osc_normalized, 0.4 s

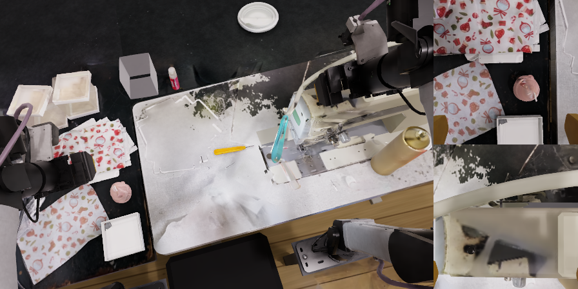R 278 -315 301, 47 0 -88, 1 -100 0, 94. L 286 290 220, 43 1 -90, 0 -100 0, 80. Camera 5 -2 780, 41 -5 -91, -25 -97 -5

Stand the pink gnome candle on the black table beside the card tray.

done
